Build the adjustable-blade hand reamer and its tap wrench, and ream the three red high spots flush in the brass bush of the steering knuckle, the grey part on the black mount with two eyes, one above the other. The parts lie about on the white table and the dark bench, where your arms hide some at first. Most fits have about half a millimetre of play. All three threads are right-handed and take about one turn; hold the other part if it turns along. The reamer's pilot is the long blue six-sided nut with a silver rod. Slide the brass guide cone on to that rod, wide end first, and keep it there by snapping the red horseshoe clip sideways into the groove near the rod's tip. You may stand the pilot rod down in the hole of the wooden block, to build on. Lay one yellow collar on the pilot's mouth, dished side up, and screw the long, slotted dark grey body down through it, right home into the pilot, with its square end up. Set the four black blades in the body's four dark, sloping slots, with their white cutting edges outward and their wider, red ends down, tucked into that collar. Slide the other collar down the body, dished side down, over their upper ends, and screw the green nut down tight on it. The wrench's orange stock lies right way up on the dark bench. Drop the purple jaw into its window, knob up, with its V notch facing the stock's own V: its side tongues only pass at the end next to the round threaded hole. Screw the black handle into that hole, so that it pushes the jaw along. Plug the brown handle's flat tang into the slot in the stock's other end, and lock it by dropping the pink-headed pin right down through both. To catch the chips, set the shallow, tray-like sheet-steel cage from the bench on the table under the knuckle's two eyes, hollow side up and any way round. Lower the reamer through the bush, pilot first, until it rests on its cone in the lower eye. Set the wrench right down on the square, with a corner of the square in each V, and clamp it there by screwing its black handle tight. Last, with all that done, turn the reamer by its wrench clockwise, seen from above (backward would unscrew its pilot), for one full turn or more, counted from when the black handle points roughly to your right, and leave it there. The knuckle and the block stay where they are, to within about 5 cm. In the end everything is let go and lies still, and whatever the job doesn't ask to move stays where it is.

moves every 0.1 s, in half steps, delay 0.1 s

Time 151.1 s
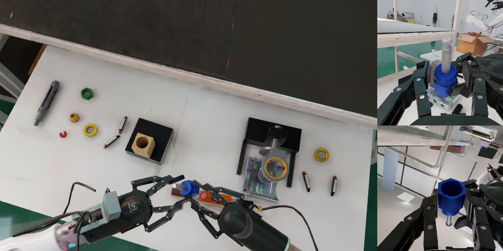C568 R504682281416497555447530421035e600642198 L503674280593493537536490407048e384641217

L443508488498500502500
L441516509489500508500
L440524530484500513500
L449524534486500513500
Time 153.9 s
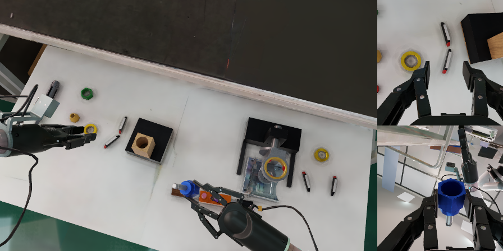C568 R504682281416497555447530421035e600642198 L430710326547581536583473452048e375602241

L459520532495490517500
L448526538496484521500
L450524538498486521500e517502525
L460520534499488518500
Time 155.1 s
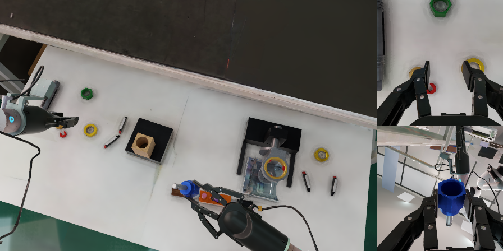C568 R504682281416497555447530421035e600642198 L410720342515591539596496473048e383601253

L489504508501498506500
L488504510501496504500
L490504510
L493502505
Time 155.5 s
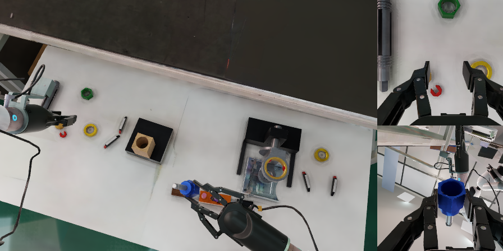C568 R504682281416497555447530421035e600642198 L408721343511591540597499475048e384601254

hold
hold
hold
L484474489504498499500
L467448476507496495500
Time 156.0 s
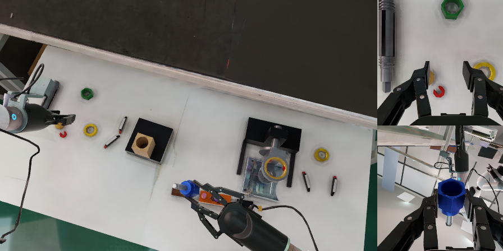C568 R504682281416497555447530421035e600642198 L407720343511591540597499475048e383601254

L454470474510494498500
L465502478508492499500
L476516480504496501500
L477512486504494501500
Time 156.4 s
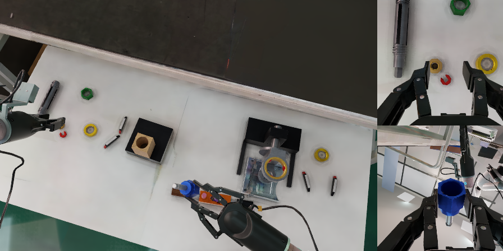C568 R504682281416497555447530421035e600642198 L401716339511588546598499479048e377598245

L486512490
L488514492502498502500
L491512496
L491514494
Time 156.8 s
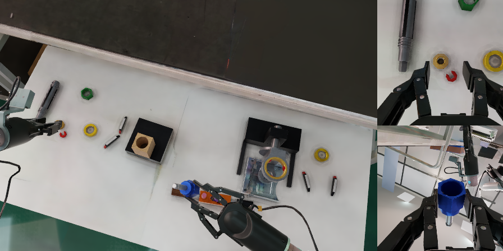C568 R504682281416497555447530421035e600642198 L398719337509587548598499482048e375598242

L491514494502498502500
L489514494
L493508495
L496502499
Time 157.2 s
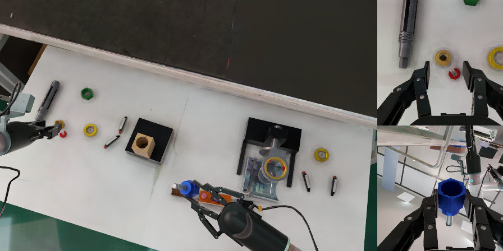C568 R504682281416497555447530421035e600642198 L397721336508587549599500483048e375599241

hold
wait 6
L499512506
L501524514
L503528518
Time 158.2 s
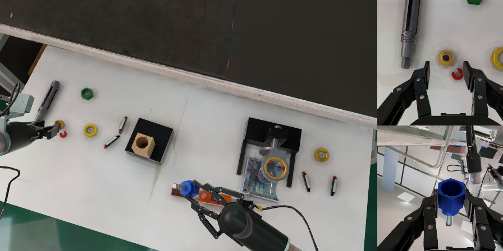C568 R504682281416497555447530421035e600642198 L396723337508587549599501483048e375600242

L505526517
L505520515
L505516513
L504514511
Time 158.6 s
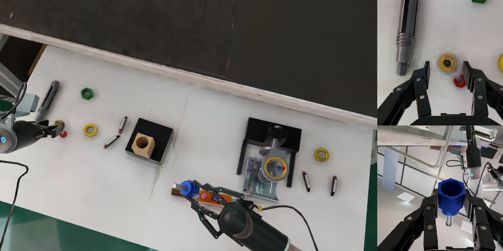C568 R504682281416497555447530421035e600642198 L396728339508587549599501483048e378603245

L504512509
L504510509
L504510511
L504510511
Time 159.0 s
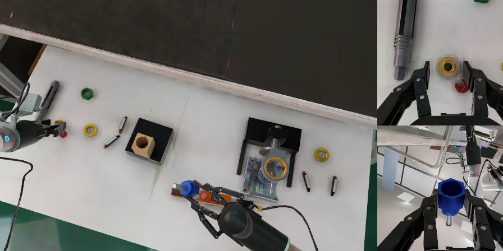C568 R504682281416497555447530421035e600642198 L396731341508587549599501483048e379605247

L505506507
L503502504
hold
hold
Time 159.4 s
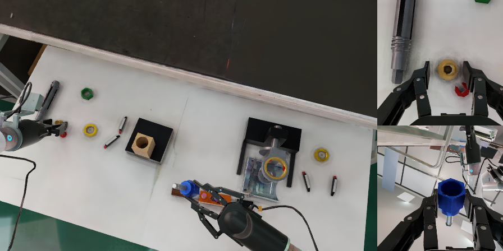C568 R504682281416497555447530421035e600642198 L397732342508587549599501483048e380606248

L503498504
L503498504
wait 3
L500500500500502500460
L500500500500502500460
